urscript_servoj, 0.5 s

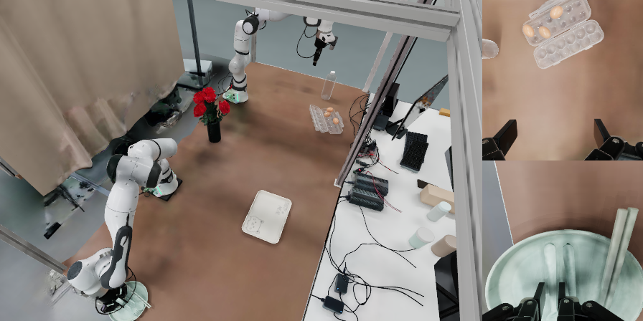R joints -49 45 -28 -100 51 135 74, 224 -1160 24, 26 -1 -97, 5 100 1, 20. L joints 2 5 -3 -83 2 86 -3, 572 537 488, -2 2 -100, 5 -100 -2, 88. Camera 842 -1157 1378, -29 58 -76, 90 44 0
servoj([-0.8613, 0.7914, -0.4919, -1.7402, 0.8968, 2.3594, 1.2961]) # right
rq_move(198) # right
servoj([0.0321, 0.0897, -0.0444, -1.4454, 0.0330, 1.5073, -0.0438]) # left
rq_move(0) # left

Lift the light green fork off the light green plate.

servoj([-0.8637, 0.7993, -0.4866, -1.7373, 0.9022, 2.3695, 1.2913]) # right
rq_move(203) # right
